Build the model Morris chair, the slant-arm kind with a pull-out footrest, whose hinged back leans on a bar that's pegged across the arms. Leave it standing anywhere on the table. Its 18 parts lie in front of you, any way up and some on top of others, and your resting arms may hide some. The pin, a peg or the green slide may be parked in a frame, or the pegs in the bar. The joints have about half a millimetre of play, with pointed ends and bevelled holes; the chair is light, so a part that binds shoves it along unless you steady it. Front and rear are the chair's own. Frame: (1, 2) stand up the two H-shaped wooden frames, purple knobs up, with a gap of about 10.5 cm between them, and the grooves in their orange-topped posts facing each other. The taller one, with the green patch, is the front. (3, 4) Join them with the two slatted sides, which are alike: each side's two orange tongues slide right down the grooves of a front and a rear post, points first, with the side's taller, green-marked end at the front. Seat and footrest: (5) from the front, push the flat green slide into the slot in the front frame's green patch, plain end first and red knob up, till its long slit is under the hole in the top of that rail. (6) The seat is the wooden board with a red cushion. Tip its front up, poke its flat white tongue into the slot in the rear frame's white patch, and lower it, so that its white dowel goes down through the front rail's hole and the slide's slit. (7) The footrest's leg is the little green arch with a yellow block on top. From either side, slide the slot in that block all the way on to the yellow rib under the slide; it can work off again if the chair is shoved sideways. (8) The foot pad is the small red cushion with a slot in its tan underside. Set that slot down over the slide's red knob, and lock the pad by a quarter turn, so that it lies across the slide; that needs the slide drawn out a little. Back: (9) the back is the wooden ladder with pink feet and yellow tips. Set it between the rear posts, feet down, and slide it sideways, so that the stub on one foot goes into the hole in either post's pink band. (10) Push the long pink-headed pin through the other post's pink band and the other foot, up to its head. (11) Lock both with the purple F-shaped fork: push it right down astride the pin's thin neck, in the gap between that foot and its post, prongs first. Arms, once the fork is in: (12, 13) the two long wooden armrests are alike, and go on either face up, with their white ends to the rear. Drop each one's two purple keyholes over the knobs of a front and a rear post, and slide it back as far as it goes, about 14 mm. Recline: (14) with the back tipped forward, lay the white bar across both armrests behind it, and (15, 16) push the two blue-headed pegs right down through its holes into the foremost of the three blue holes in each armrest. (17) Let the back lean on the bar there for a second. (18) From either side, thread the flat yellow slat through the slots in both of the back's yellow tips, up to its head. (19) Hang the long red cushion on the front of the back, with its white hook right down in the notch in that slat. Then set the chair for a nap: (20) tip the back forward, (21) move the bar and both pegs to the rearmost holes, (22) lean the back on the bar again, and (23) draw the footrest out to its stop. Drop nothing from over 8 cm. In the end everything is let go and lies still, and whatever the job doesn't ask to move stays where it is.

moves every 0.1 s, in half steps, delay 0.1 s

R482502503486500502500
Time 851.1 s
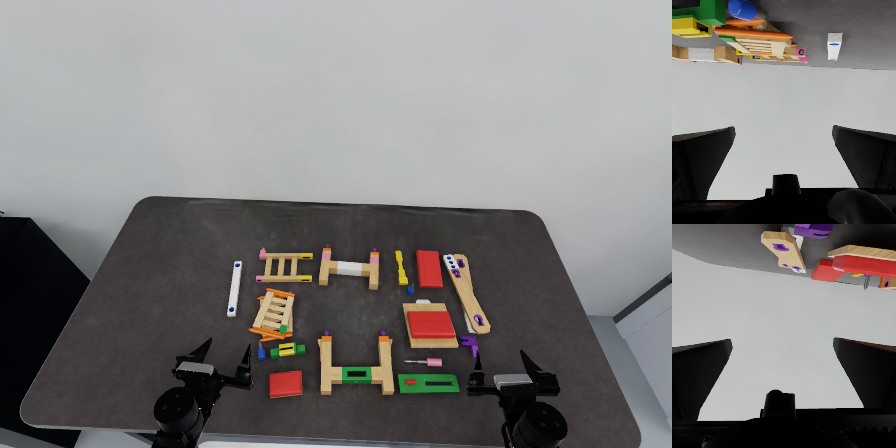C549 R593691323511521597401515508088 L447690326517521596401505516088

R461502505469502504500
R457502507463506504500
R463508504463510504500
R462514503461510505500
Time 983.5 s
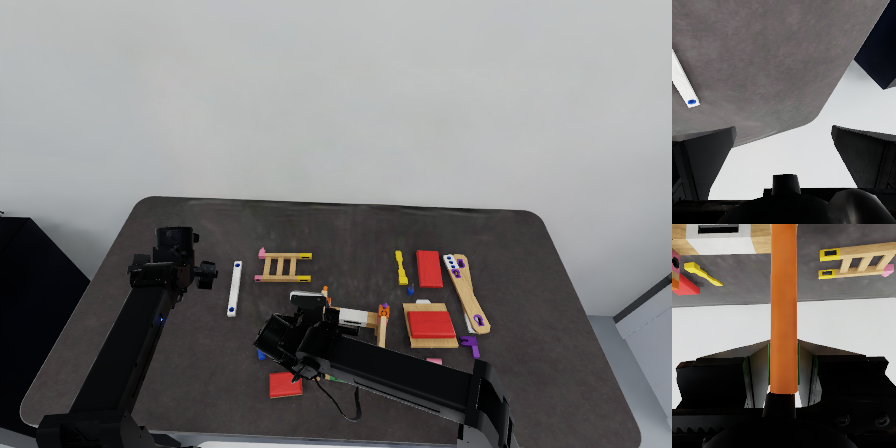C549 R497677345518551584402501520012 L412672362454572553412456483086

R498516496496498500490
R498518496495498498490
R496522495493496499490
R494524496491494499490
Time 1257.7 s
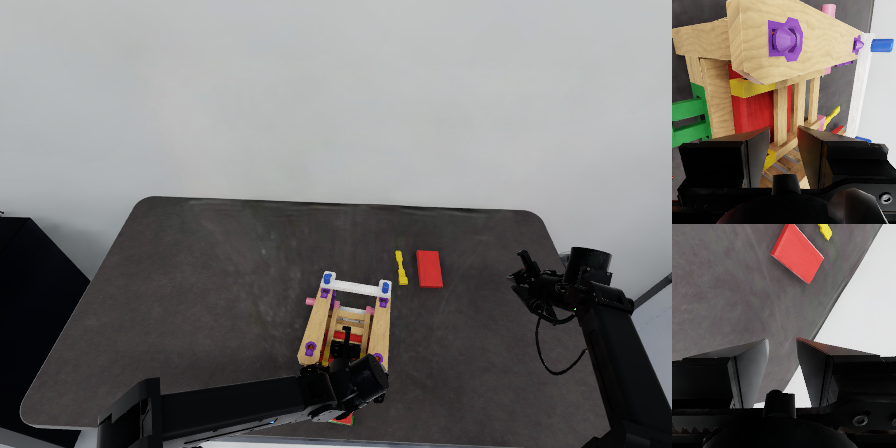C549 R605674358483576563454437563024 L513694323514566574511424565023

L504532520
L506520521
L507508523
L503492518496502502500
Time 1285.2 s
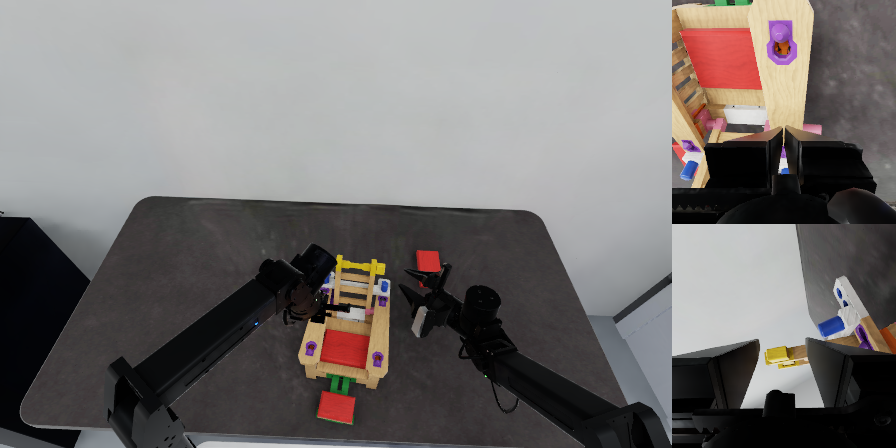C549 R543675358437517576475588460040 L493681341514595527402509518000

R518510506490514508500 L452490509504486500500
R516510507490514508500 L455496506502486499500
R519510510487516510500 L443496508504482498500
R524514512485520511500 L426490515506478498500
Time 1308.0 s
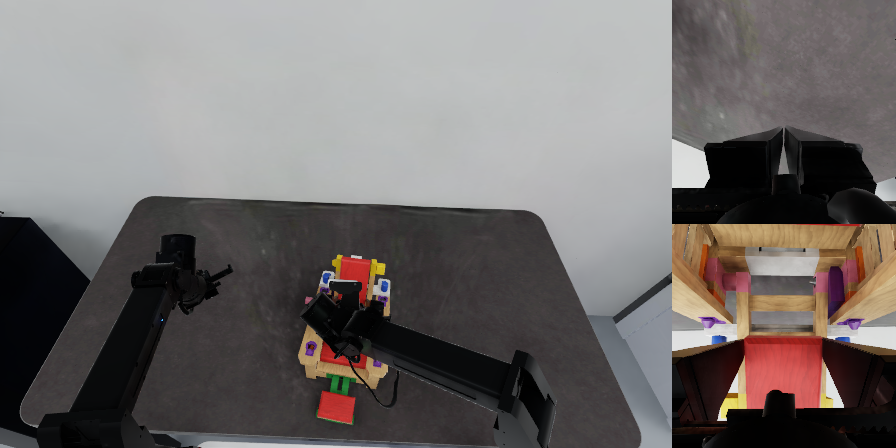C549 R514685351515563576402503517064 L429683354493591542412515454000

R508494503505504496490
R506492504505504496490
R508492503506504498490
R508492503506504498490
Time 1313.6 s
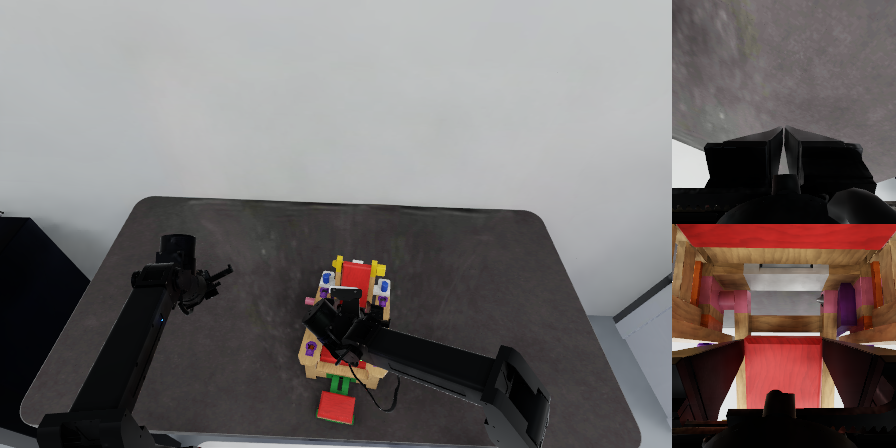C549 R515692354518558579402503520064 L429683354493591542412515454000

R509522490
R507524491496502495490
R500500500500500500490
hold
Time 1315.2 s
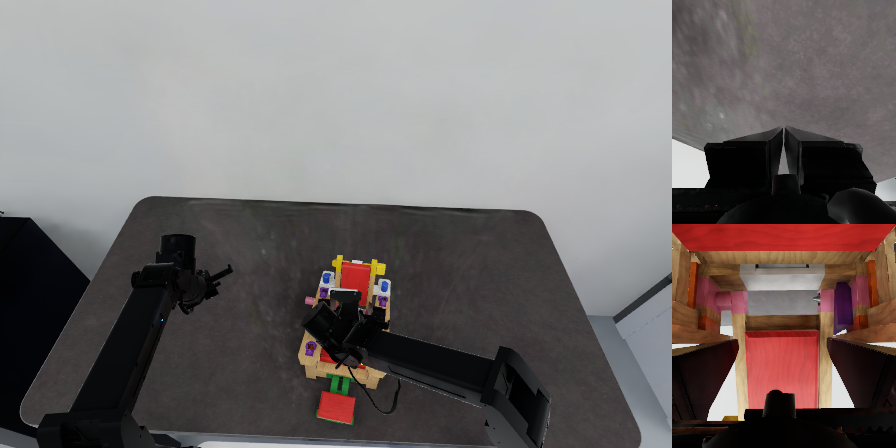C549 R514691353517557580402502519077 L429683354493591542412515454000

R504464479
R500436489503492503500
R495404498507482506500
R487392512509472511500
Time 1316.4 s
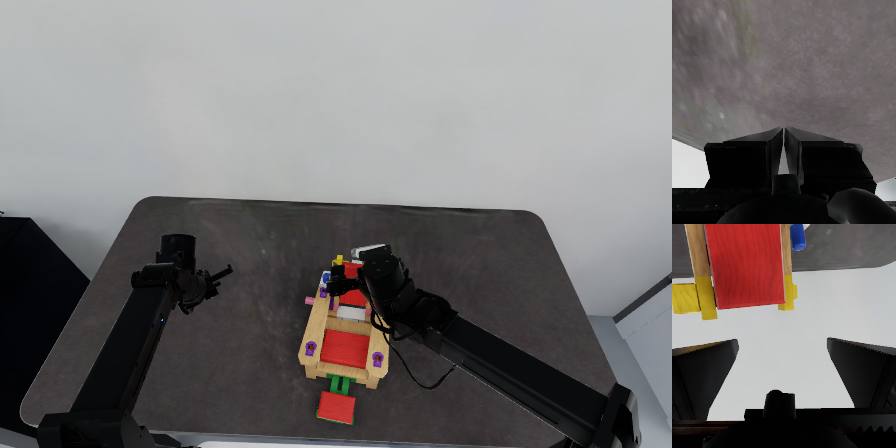C549 R511656358464545582407480470077 L429683354493591542412515454000

R506474519512460514500
R511482515512460514500
R512486513512460514500
R514492507513460516481
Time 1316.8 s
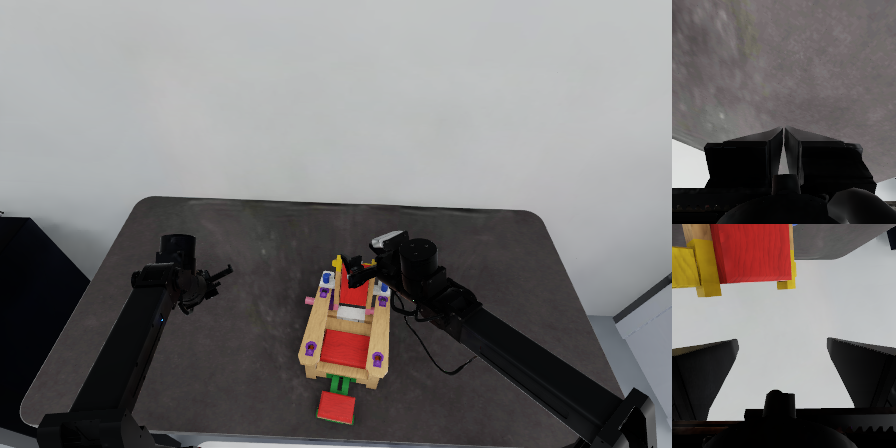C549 R514653362442536573419473448077 L429683354493591542412515454000

R515496505513460516481
R518504501513460516472
R516508498513458516481
R517516495512460514490
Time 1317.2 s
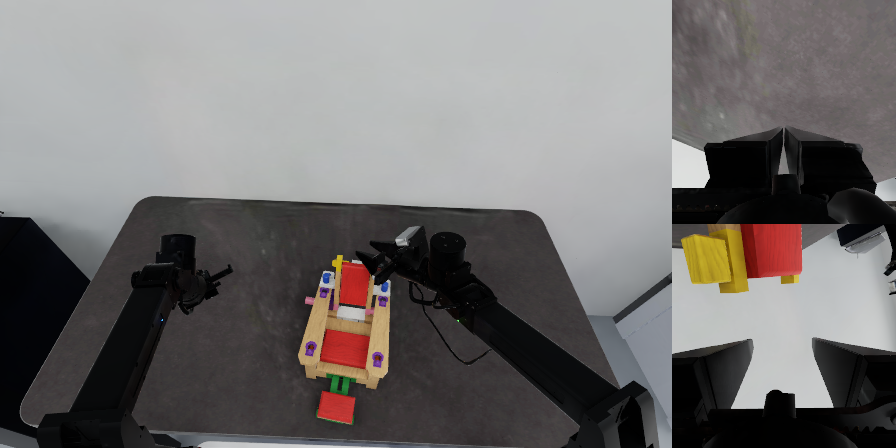C549 R518653363422525558437469429047 L429683354493591542412515454000

R516520491513460516500
R514530488513460516500
R514534486513460516500
R506520489508474510500
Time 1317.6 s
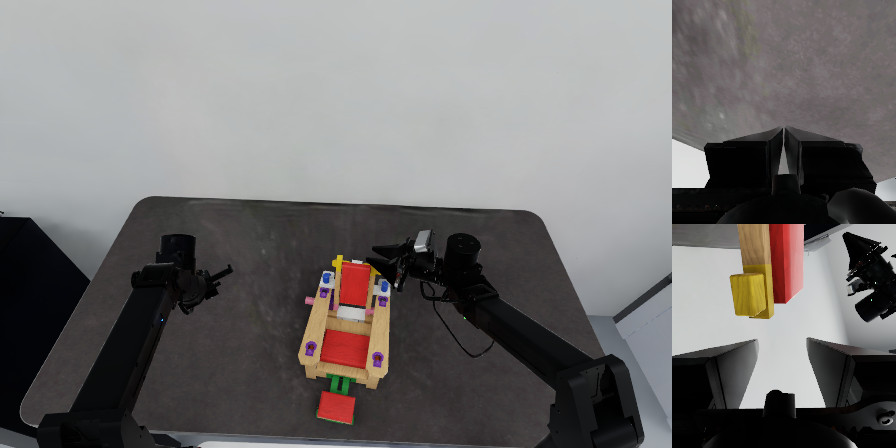C549 R522658362408512538460468414041 L429683354493591542412515454000

R501518491505484507500
R495522493505488507500
R496530495502488506500
R496528495500490504500
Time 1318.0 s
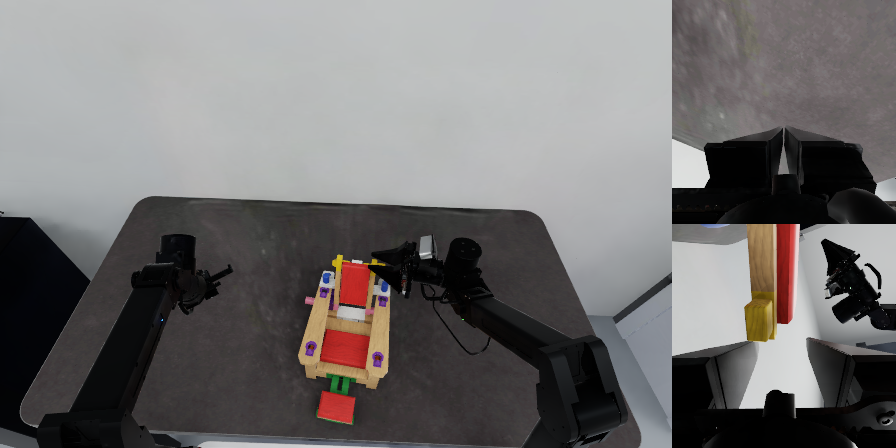C549 R523661360404505528472472408041 L429683354493591542412515454000

R496532495494492502500
R496538495492492501500
R496540495489492500500
R496546495487494499500
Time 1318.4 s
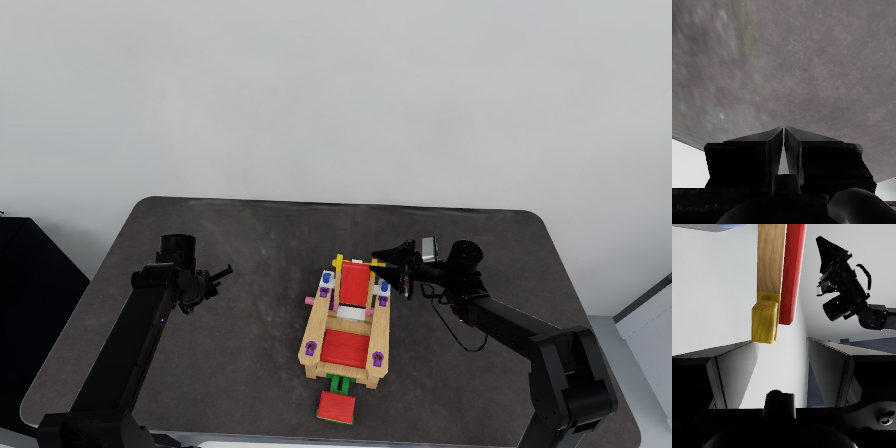C549 R523662360403500523477478405041 L429683354493591542412515454000

R496550495482494499500
R495548493480494498500
R496548495477496496500
R494548496477496496500
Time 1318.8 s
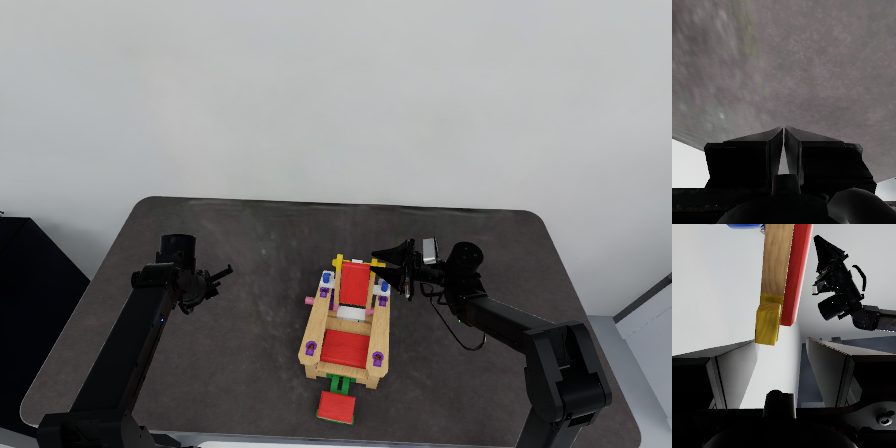C549 R523662360402498521479482404041 L429683354493591542412515454000

R494548496477496496500
R493546494474498495500
R493546494474498495500
R497520499488500498500
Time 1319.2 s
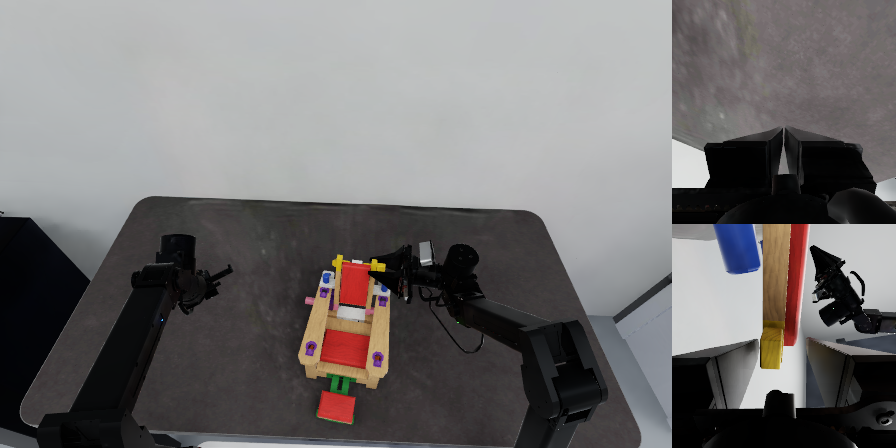C549 R522667359402501519481473406041 L429683354493591542412515454000

R501504502
R501504502
R501504502
R501504502
R501504502
R501504502
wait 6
R487500505
R472500511500502500500
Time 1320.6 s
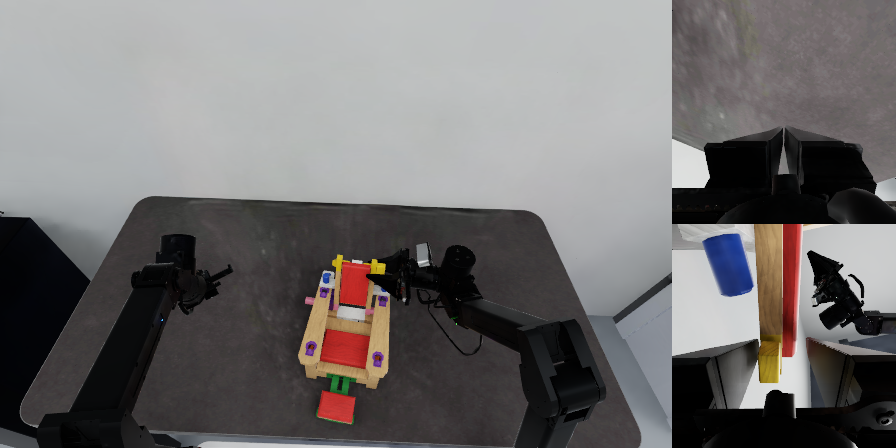C549 R522669359402502519481471406041 L429683354493591542412515454000

R461498511
R460498508
R473496487514500498500
R486492467533500495500
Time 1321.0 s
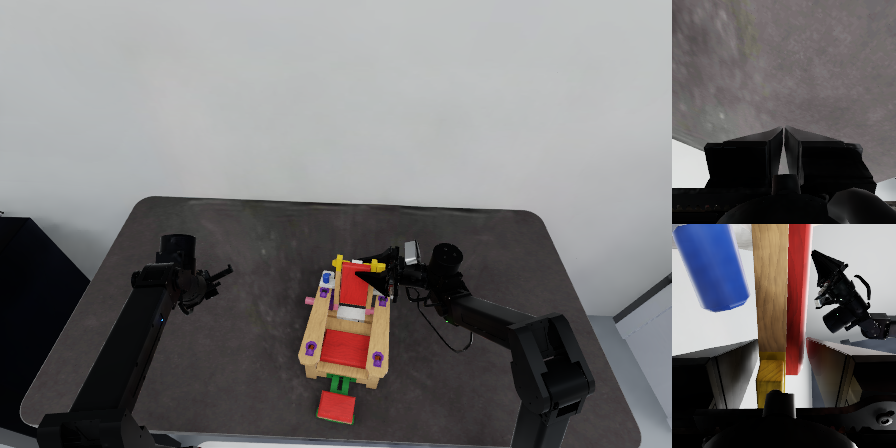C549 R515669360402503520480471406041 L429683354493591542412515454000

R491486456545500494500
R489482453552500494500
R490490454549500493500
R493494455547500494500
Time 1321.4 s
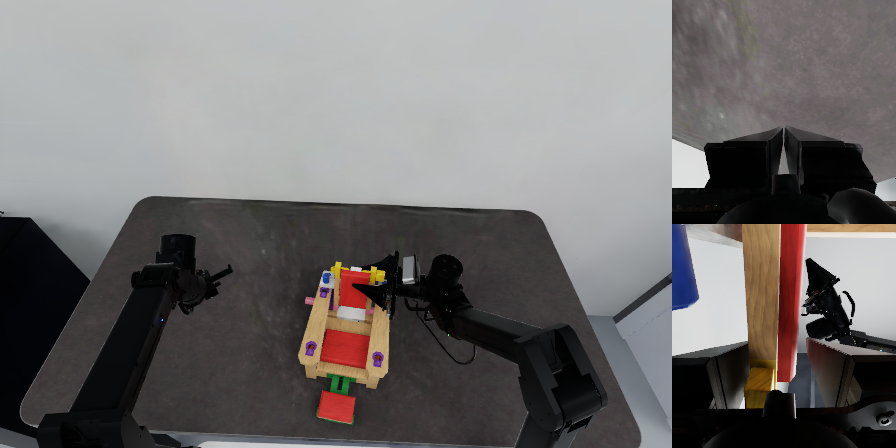C549 R514669352402502521479494402041 L429683354493591542412515454000

R493498455547500494500
R492500458547500494500
R492504458547500494500
R492506460546500492500
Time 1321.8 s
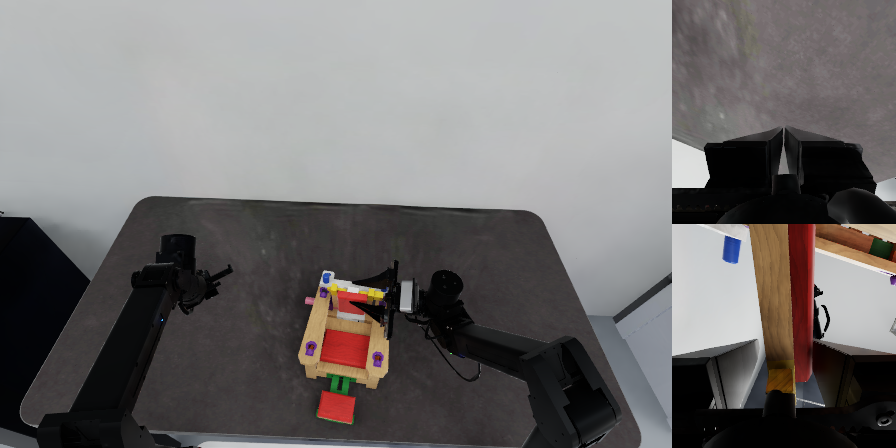C549 R512670343402501520481521404041 L429683354493591542412515454000

R492508460547502494500
R493510462547502494500
R497504477529500497500 L527490513498496486500
R499496492513498499500 L554480526497492471500
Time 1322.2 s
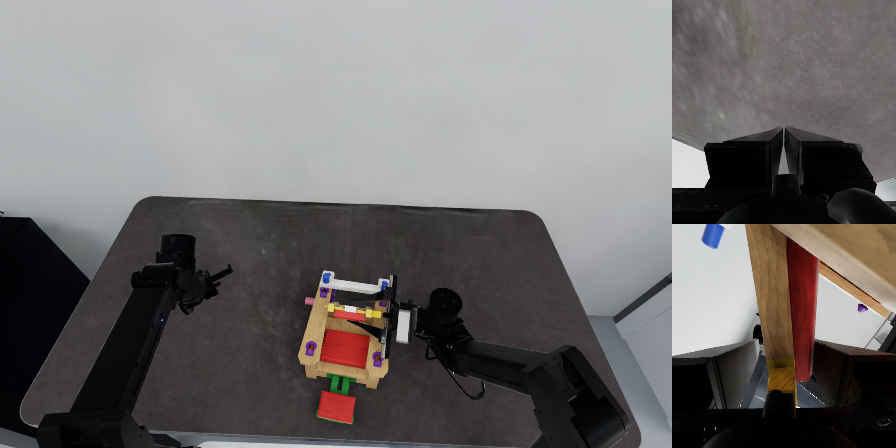C549 R511674335402500519483545412041 L430682355494591541413515454000

R500492500 L570476530495488461500
R500492500 L571478525490486459500
R500494500 L569480521486484460500
R499494498 L570482519484484461500
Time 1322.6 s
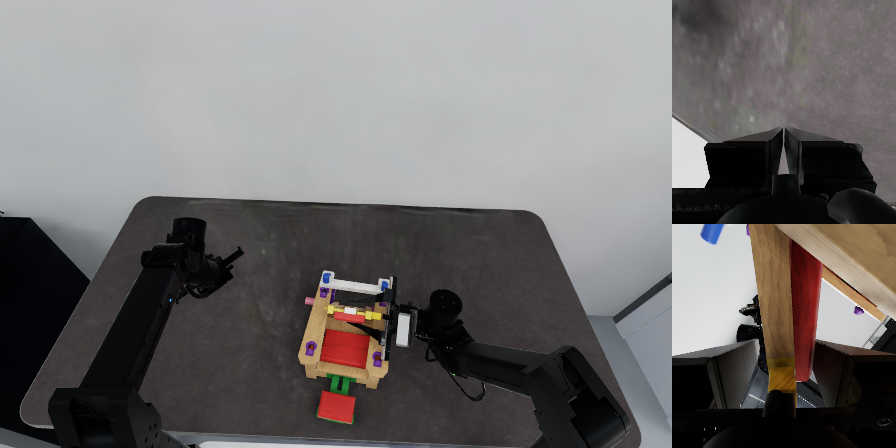C549 R510674335402500518484547413041 L441678360512592538421532448000

R499494498 L571482514482484462500
R499494498 L570482512480484463500
R499494498 L569482511479484463500
R499494498 L569482511477484464500
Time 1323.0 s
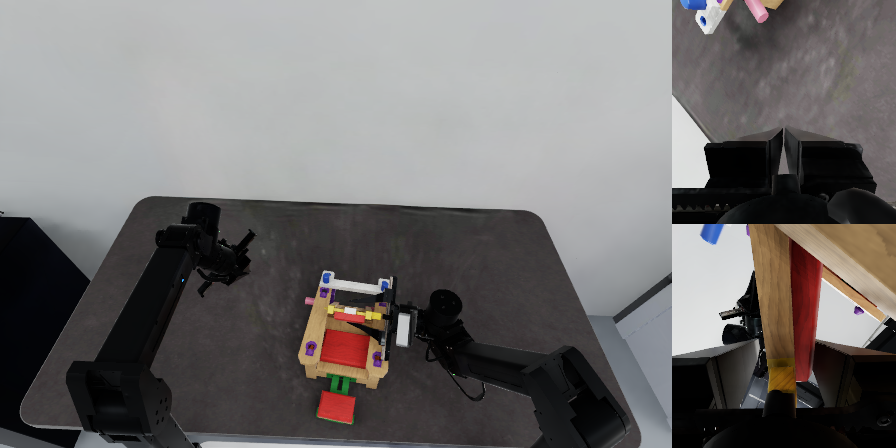C549 R510674335402500518484547413041 L454675364531590531436543437000

R500494500 L568484507476484467500
R500494500 L567486505474486468500
R500496500 L566488503472486468500
R500496500 L566490503470486469500
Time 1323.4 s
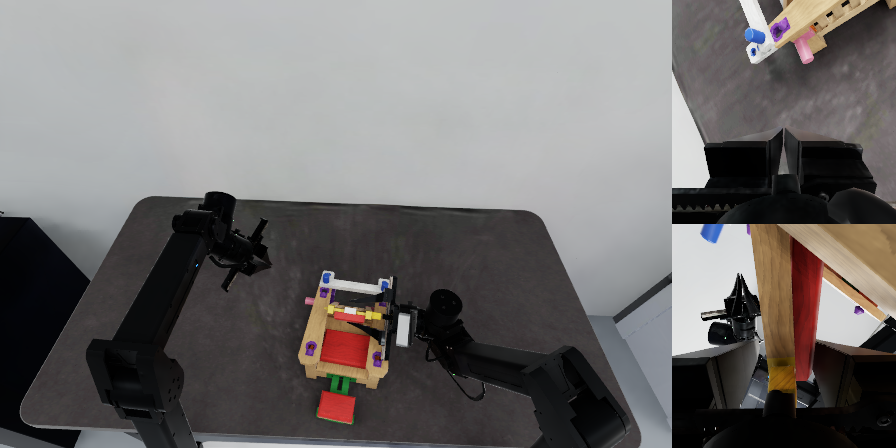C549 R510674335402500518484547413041 L467673366548585521451546426000

R500496500 L565492501469486472514
L563494500467488472509
L561500497465488473533
L560504495463488474527
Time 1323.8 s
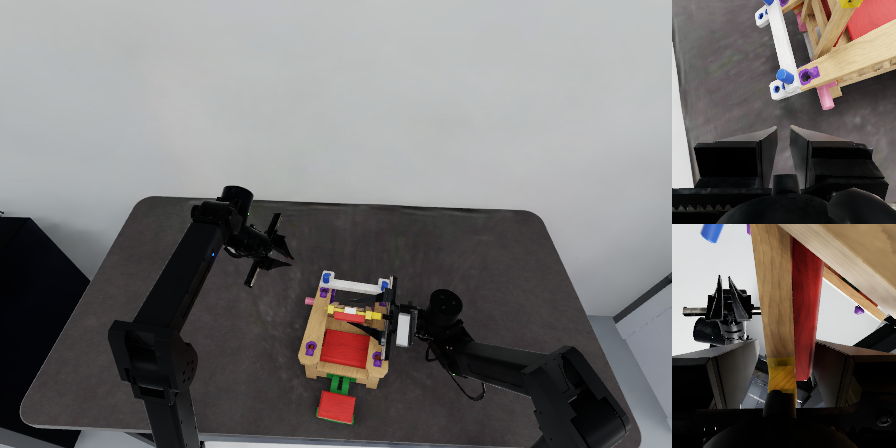C549 R510674335402500518484547413041 L479672367561578510465539415014

L560506495462488475516
L560508495462490477500
L557516492461490479500
L557520492461490479500
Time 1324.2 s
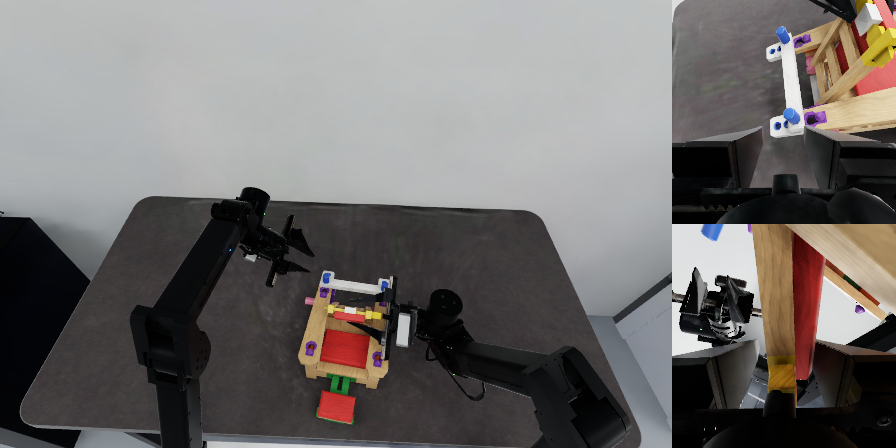C549 R510674335402500518484548414041 L490674366572569498476523406035

L555530493459492480500
L551536492460492482500
L534530493471494488500
L522528495480496493500
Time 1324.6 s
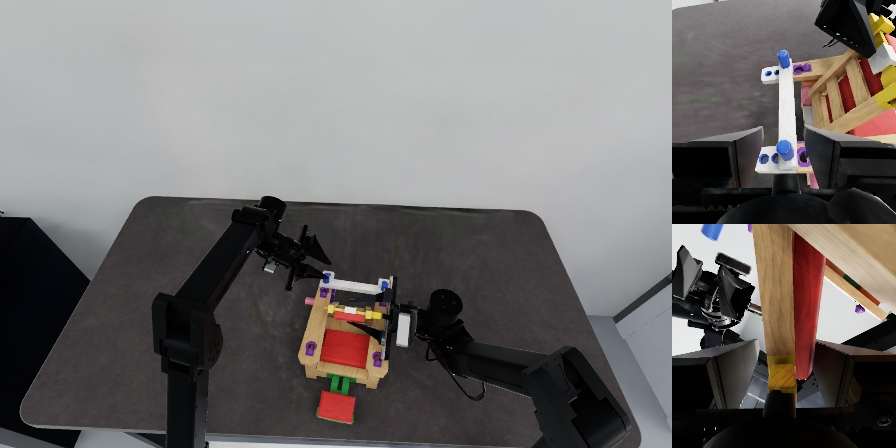C549 R510674335402500518484548414041 L500679365580559488481505402035

L518528497484498493500
L517534495482498494500
L515528494485498495500
L511522495488498496500
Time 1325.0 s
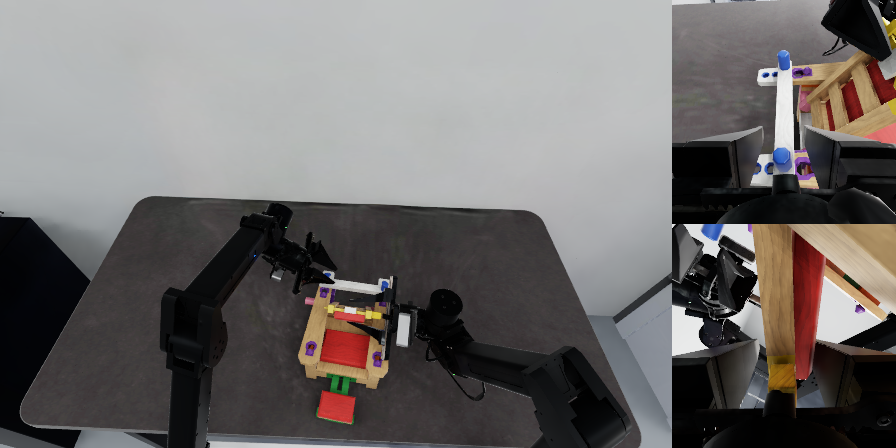C549 R510674335402500518484548414041 L503684364583554484483497402035

L509520496488500496500
L509520496488500498500
L509520496488500498500
L509516496490498497500
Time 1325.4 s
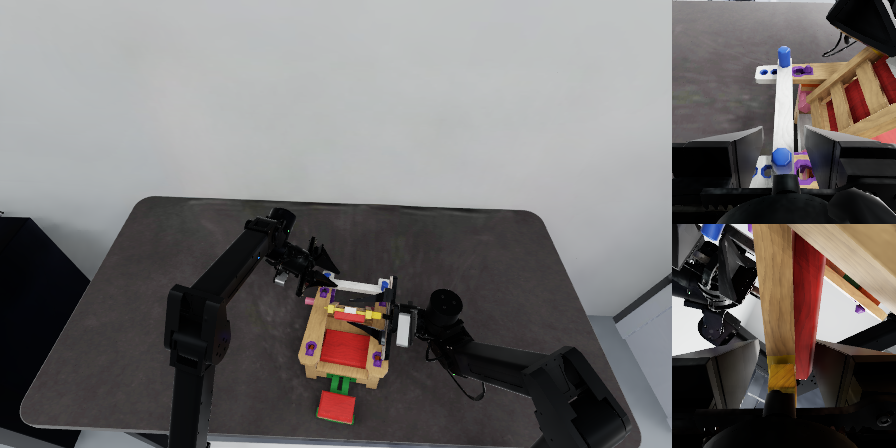C549 R510674335402500518484548414041 L505687364583552482483493402035

L507516495492498497500
L503512497493500499500
L503504497
L501502497
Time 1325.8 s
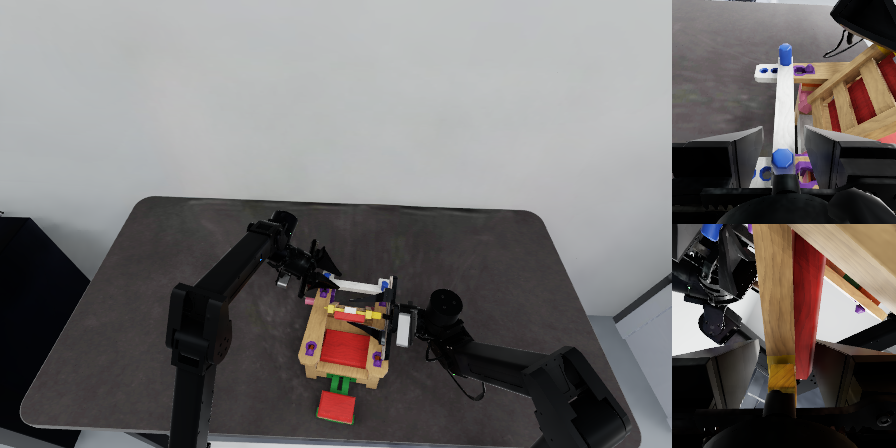C549 R510674335402500518484548414041 L506689364584551481484491402035

L500504496
L500504496
L501504497
L500504496
L500504496
L501504497
L500504496
L500504496
L501504497
L500504496
L500504496
L501504497
L500504496
L500504496
L501504497
L500504496
L500504496
L500504496
L500504496
L500504496
L500504496
L501504497
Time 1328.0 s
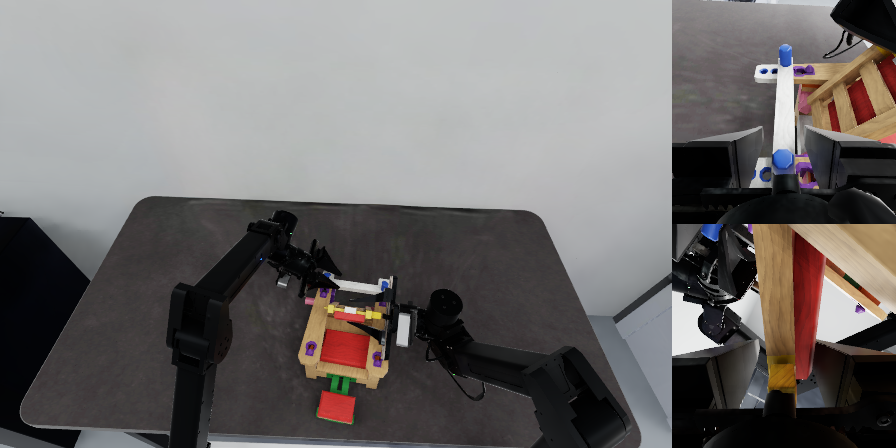C549 R510674335402500518484548414041 L506689364584551481484490402035

hold
hold
hold
hold
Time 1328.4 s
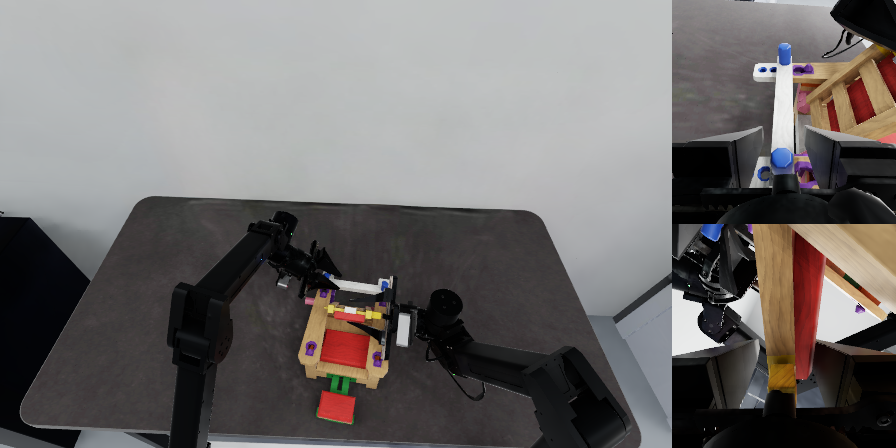C549 R510674335402500518484548414041 L506689364584550480484489402035

L516508498
L530516494499504498500
L531522496
L527522498499500503500
L513512501
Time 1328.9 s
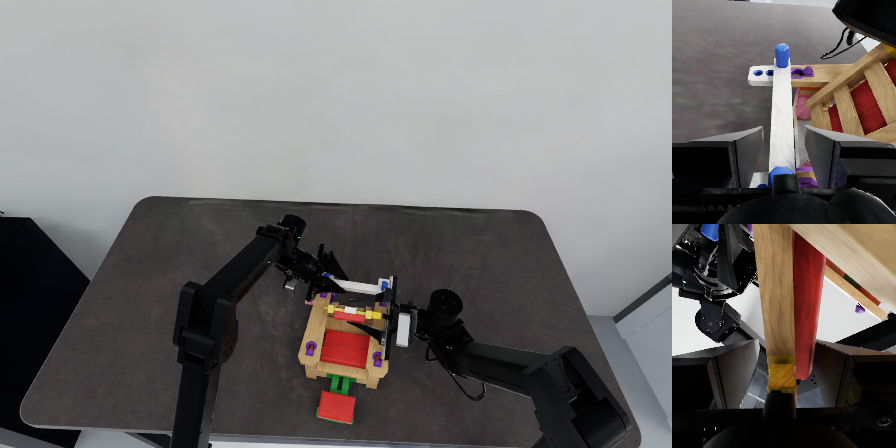C549 R510674335402500518484548414041 L511692362584550478481489402035

L502508504
L499506503501498502464
L498506501501498502464
L498504501501500502479
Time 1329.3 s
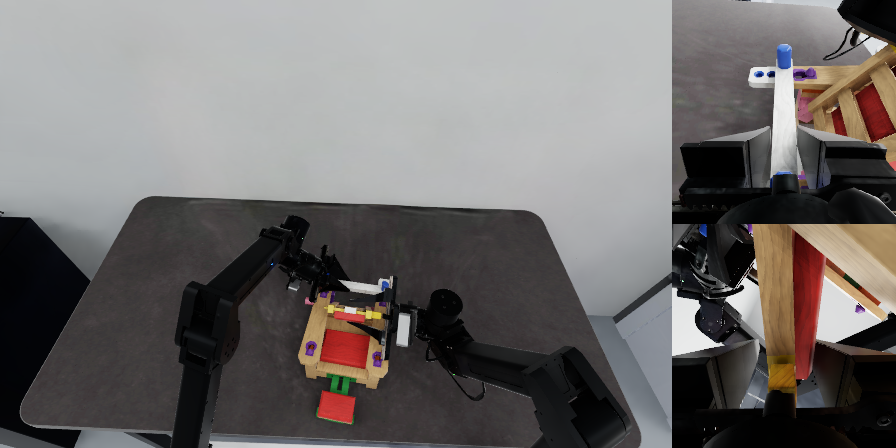C549 R510674334402500518484548414041 L512693363584550479482489402021

L498504501502500504481
L498504501502500504481
L498504501501498502481
L498492501501500502490
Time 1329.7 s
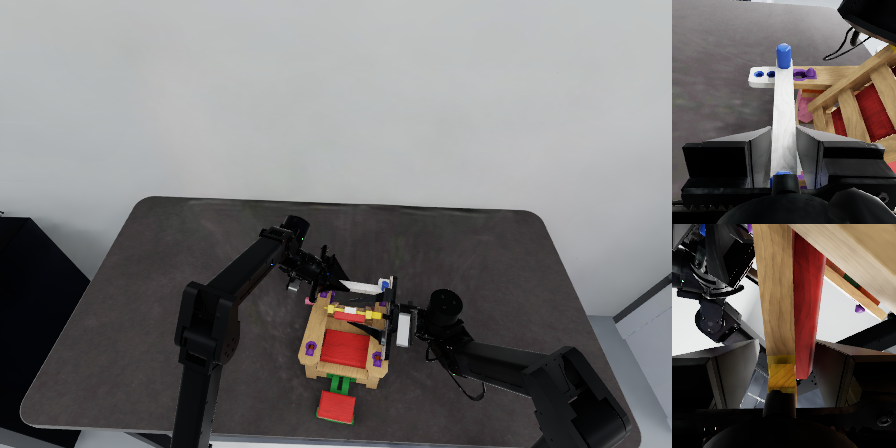C549 R510674334402500518484548414041 L512693363584550479482489402020

L500478500
L500468504
L499468509
L501482519
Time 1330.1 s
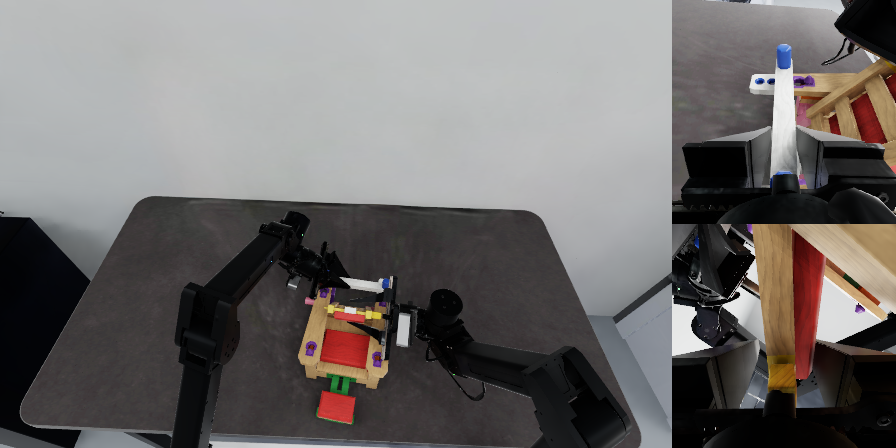C549 R510674334402500518484548414041 L512689363584550479482488402020

L503496523
L500502522500502500490
L499500520
L500498515
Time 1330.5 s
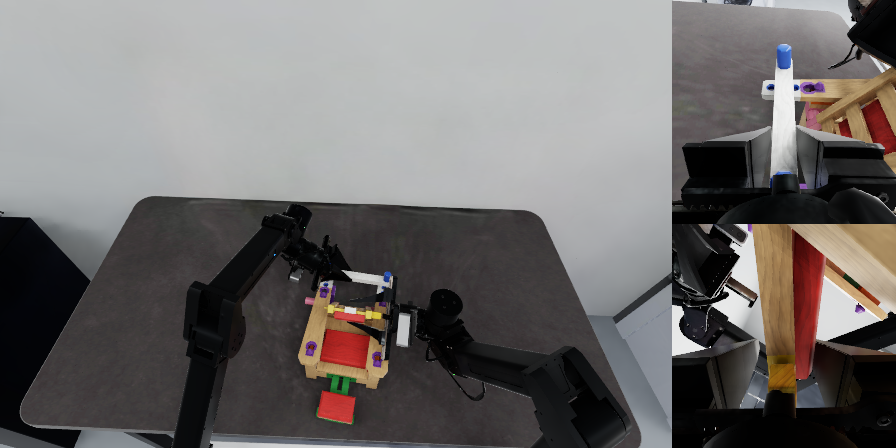C549 R510674334402500518484548414041 L513688367583551478482488402020

L502498514
L502498516
L502498514499500498490
L499498509
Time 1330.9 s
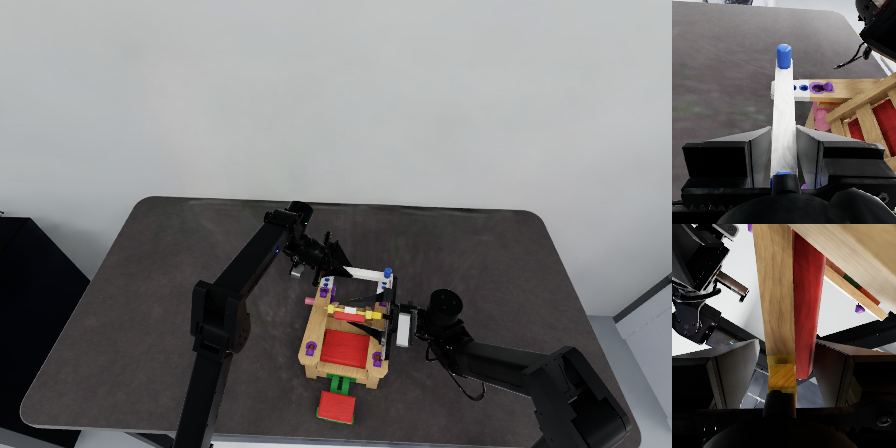C549 R510674334402500518484548414041 L514688370583551478481488403020

L500496504
L501496502
L501496502
L501496502
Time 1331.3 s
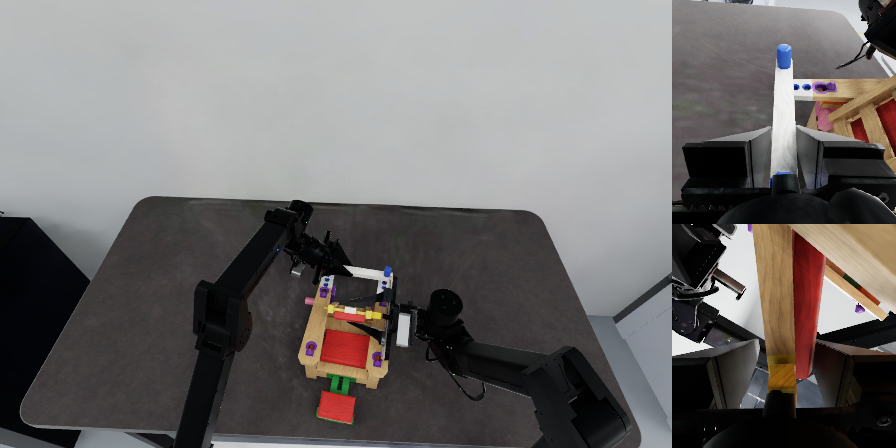C549 R510674334402500518484548414041 L514688371583551478481487403020

hold
L501496502
L501496502
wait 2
L497502503504498498490
L493508505506498500490
L492508506506498500490
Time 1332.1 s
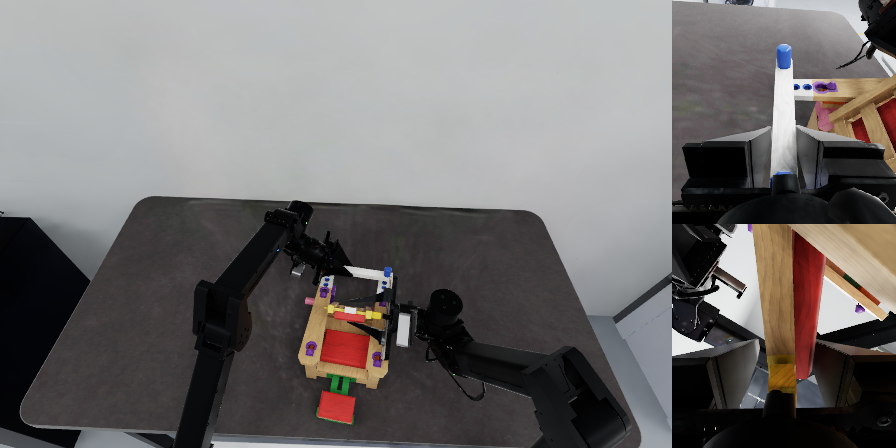C549 R510674334402500518484548414041 L514689371584550478481488402020

L495508504
L498510501
L498508501
L500508500
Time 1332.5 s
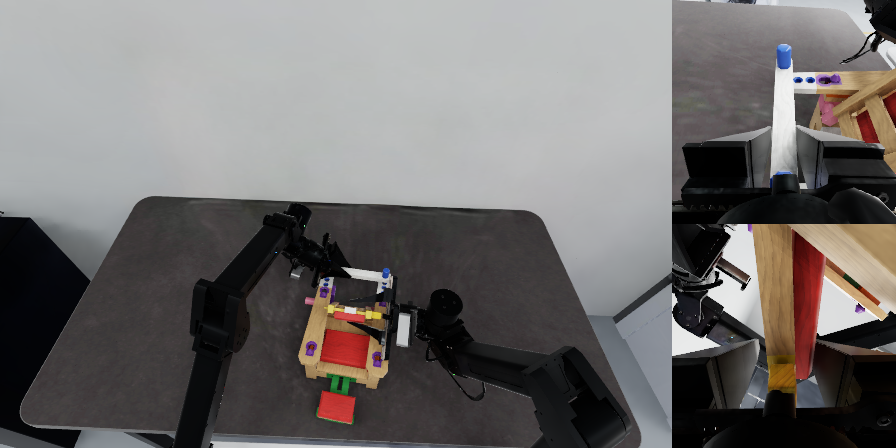C549 R510674334402500518484548414041 L513691371584550479482489402020

L500512500
L498512501
L498514501
L498518501
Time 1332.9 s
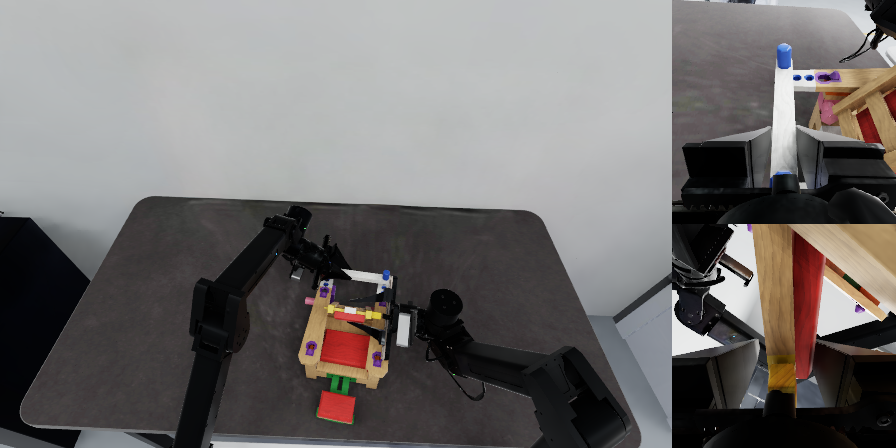C549 R510674334402500518484548414041 L514693371584549479482489402020

L499514503
L499514503
L498520501
L500500500500500500490
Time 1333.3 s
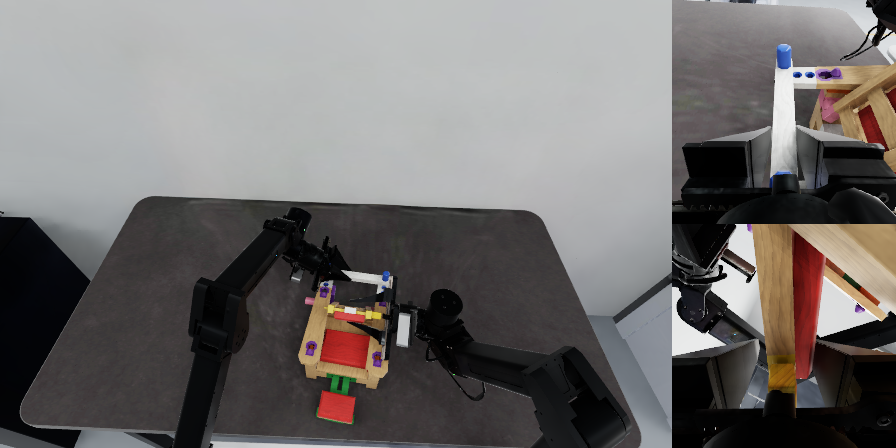C549 R510674334402500518484548414041 L514693370585549479482490402020

hold
hold
hold
hold
